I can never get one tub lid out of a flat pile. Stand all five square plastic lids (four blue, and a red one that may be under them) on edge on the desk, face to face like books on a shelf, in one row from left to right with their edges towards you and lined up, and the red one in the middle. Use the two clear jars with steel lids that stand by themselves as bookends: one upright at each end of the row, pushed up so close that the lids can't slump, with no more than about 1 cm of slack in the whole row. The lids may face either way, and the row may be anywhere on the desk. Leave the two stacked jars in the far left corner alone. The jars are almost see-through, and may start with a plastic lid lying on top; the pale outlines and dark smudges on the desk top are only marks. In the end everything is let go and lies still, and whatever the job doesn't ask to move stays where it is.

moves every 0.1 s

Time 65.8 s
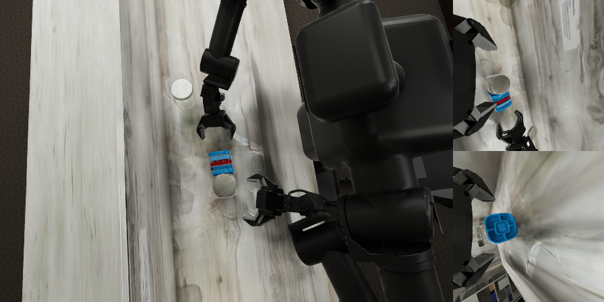C579 R491738306511564424597476494107e517649408 L509694252424564509513500599107e584631172

R496493520497513486500
R496493520497513486500
R495494520497513486500
R495494520497513486500
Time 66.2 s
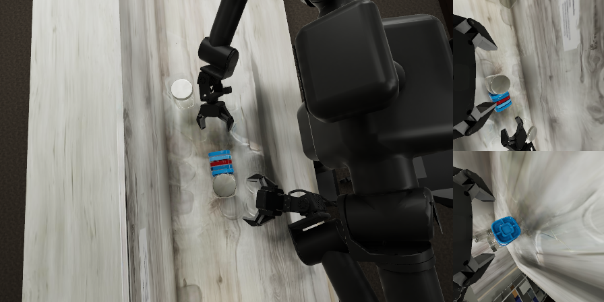C579 R490735313508558419587456478107e520646412 L509694252424564509513500599107e584631172

R494495520497514486500
R494495520497513485500
R495496520497513485500
R493495519497513486500e511498508
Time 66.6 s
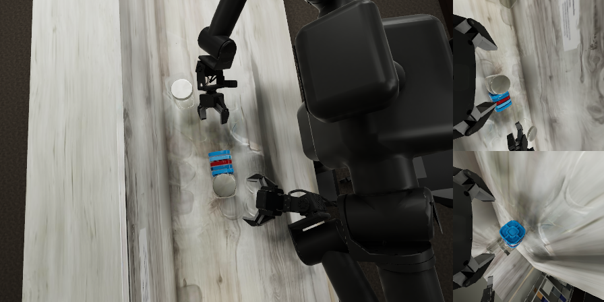C579 R487732320504552415569437465107e524644416 L509694252424564509513500599107e584631172

R494496519497513486500
R493495518497513486500
R494496519497513486500
R493495518496513486500
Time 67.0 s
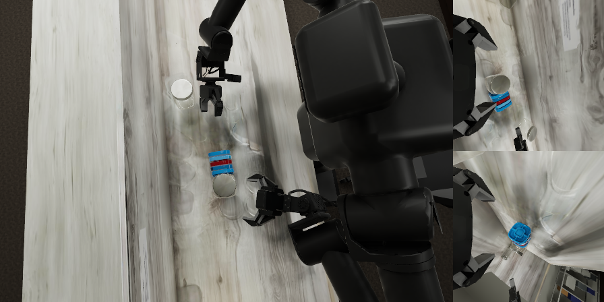C579 R484729327498547412547422458107e527643418 L509694252424564509513500599107e584631172

R493496518497513485500
R492496517497513485500
R492496517497513486500
R493496517497513486500
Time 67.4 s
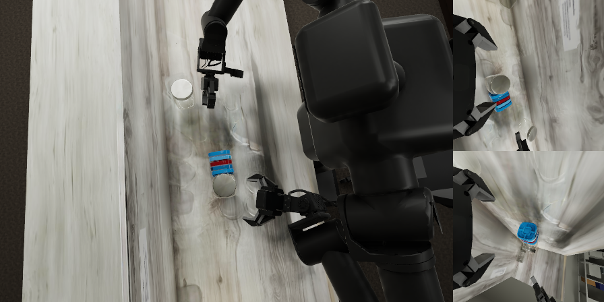C579 R481727333490543410520412456107e529641420 L509694252424564509513500599107e584631172

R493496517497513486500
R493496517497512486500
R493497516497512486500
R492497515497513486500
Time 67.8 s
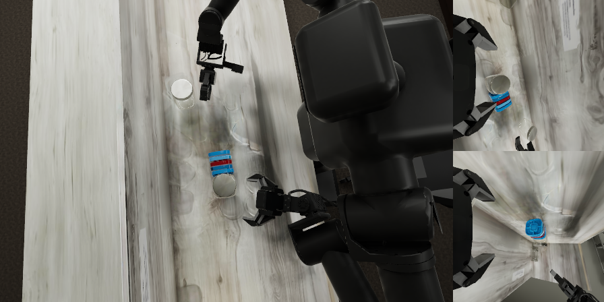C579 R478725339482541410493409460107e530639421 L509694252424564509513500599107e584631172

R493496515497513485500
R493496515497513485500
R493497515497513486500
R494497514497512486500
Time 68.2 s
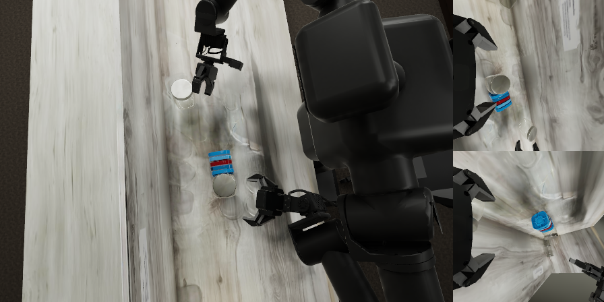C579 R474722345474540412466411469107e531638423 L509694252424564509513500599107e584631172

R494497514497512485500
R494497514497512485500
R495498514497512485500
R496498513497513485500
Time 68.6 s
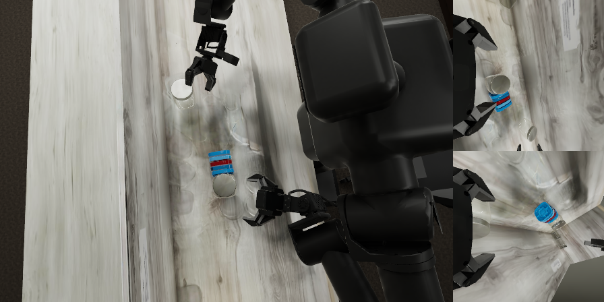C579 R471720350467542416443420483107e533636424 L509694252424564509513500599107e584631172

R496498513497513485500
R497498512497512485500
R497498511497512486500
R497498510497512486500
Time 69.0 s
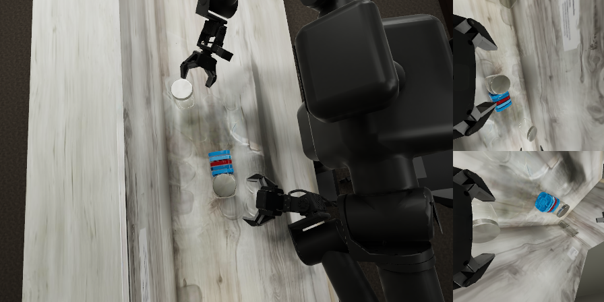C579 R468719354461545420427432497107e535634426 L509694252424564509513500599107e584631172

R498499510497512485500
R497498510497512485500
R498498510497512485500
R498497510496512485500
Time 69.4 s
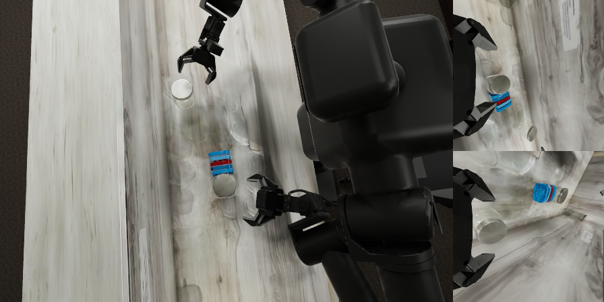C579 R466717359457550425414452518107e538630428 L509694252424564509513500599107e584631172

R498498509496512485500
R498498509497512485500
R498497508497512485500
R497496508497512486500
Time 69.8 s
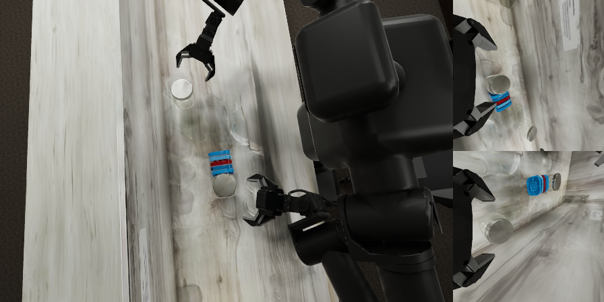C579 R465717362456556430410472534107e540626429 L509694252424564509513500599107e584631172

R496495506497511488500
R497496504498507492500
R498496503498505493500
R498497505498507491500
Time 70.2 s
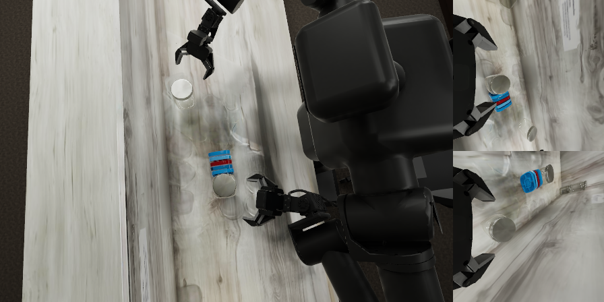C579 R464716365456561434413489548107e541623430 L509694252424564509513500599107e584631172

R497496505498508491500
R497496504498507492500
R497497504498507492500
R498497502499504495500
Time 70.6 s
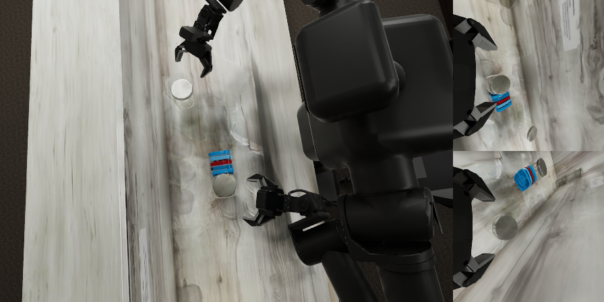C579 R463715366457564437418501557107e541621430 L509694252424564509513500599107e584631172

R499497500
hold
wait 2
R493510491
R486520482
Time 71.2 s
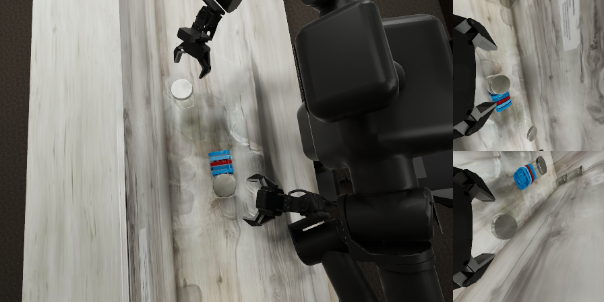C579 R461718365457565437418501557107e540623430 L509694252424564509513500599107e584631172

R490514484
R489514484
R485519483
R490515483
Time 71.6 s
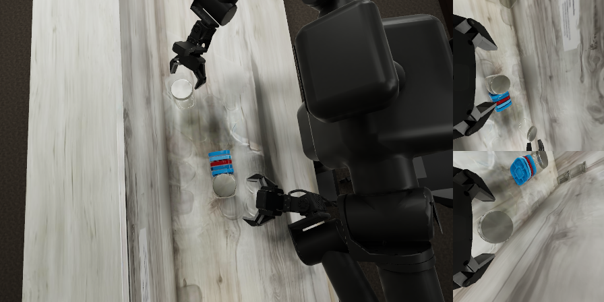C579 R456724358457565437418501557107e535631426 L509694252424564509513500599107e584631172

R491512487
R491512488
R493508489
R496505494
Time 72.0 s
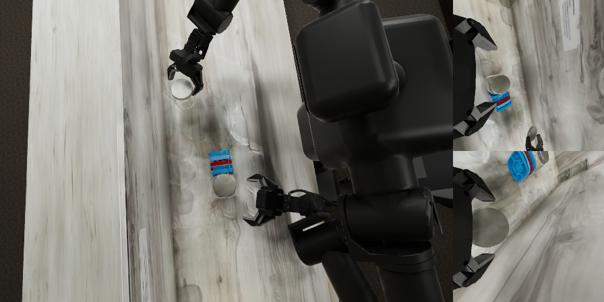C579 R454728354457565437418501557107e532636424 L509694252424564509513500599107e584631172

R497504496
R498503497500500501468
R499501498500500501468
R500501499500500500475
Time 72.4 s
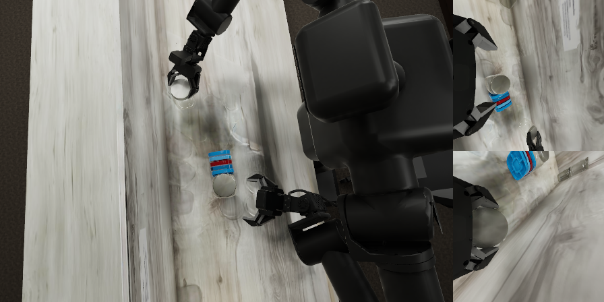C579 R452728353456564437418500557086e531636423 L509694252424564509513500599107e584631172

R501502499500500500490
R501489499500500500489
R501477499500500500489
R498481500
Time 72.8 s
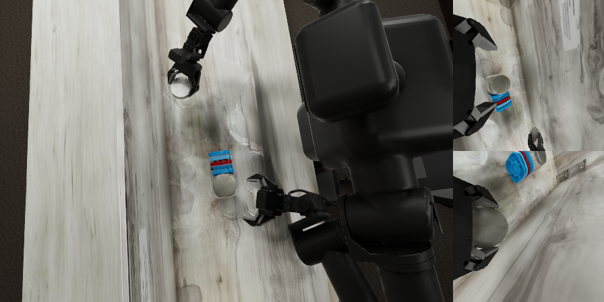C579 R453724353457564437418501557086e532634425 L509694252424564509513500599107e584631172

R497493500
hold
hold
R508499489
R517497478
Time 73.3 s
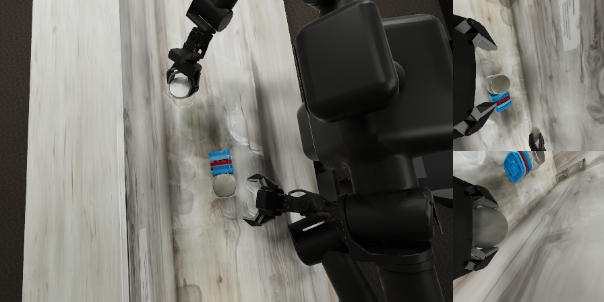C579 R453723352456564437418500558086e533633425 L509694252424564509513500599107e584631172

R524496470
R525497471500500499490
R525496471
R517498482
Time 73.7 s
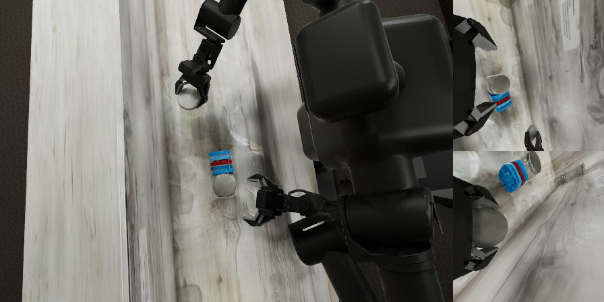C579 R462720339456564437418500558086e533633425 L509694252424564509513500599107e584631172

R517500482500500500490
R521501477
R528501469499500499490
R528502470
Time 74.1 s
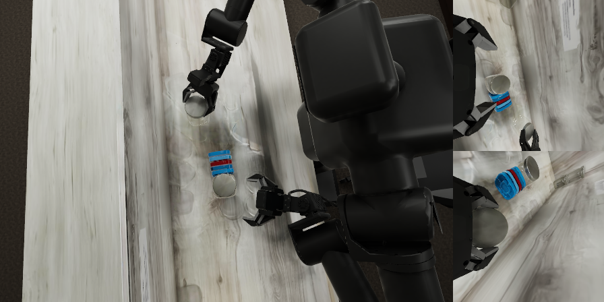C579 R469720332454564439419499559086e533635425 L509694252424564509513500599107e584631172

R529504471500500499490
R528504472
R526504473499501499490e503518493
R523505476e504519493
